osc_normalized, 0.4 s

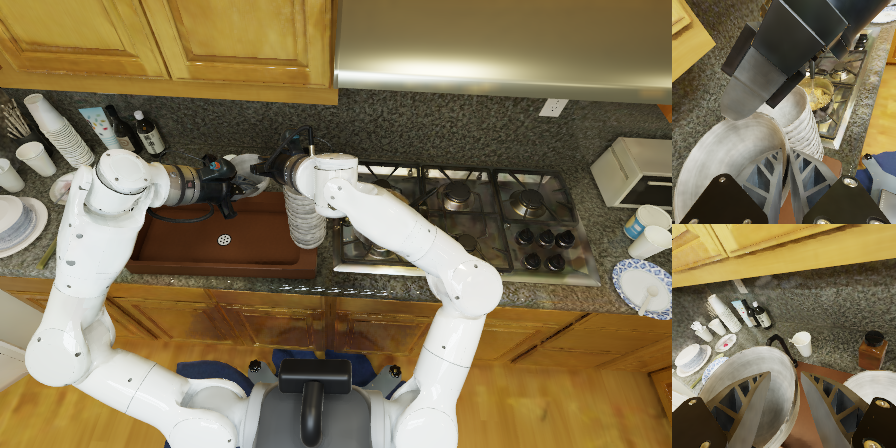R 526 133 480, 66 55 -50, 44 -83 -33, 25. L 466 158 454, 53 -59 -61, -85 -43 -31, 6. Camera -81 -24 1113, 56 -1 -83, 2 -100 2

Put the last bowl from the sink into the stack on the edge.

[0.051, 0.028, -0.135, -0.003, 0.000, -0.004, 0.48, 0.002, 0.006, 0.001, 0.000, 0.000, 0.002, 1.00]
